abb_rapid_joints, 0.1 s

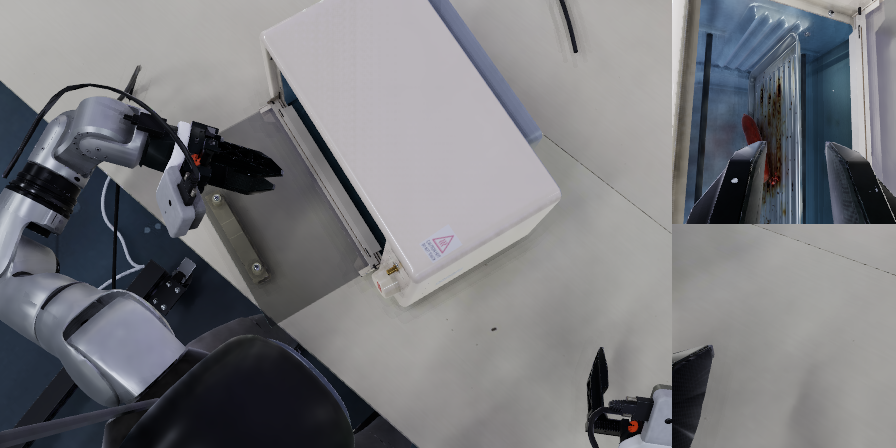R joints -16 -44 -13 2 20 26 47, 345 -223 77, 77 53 -36, 58 -82 3, 82. L joints 14 55 28 0 -8 -64 -57, 211 192 133, 51 -78 -35, -43 12 -89, 25. Camera 69 -39 919, 19 18 -97, 69 -73 0
T_ROB_R: MoveAbsJ [-16.3,-43.7,-13.1,1.8,20.4,25.7,47.1], vmax, fine, tool0;
T_ROB_R: g_MoveTo 81.8;
T_ROB_L: MoveAbsJ [13.9,55.3,28.0,0.1,-8.1,-63.7,-57.1], vmax, fine, tool0;
T_ROB_L: g_MoveTo 24.9;

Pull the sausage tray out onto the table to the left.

T_ROB_L: MoveAbsJ [1.5,57.5,16.0,8.5,-7.0,-60.3,-59.1], vmax, fine, tool0;
T_ROB_L: g_MoveTo 25.0;
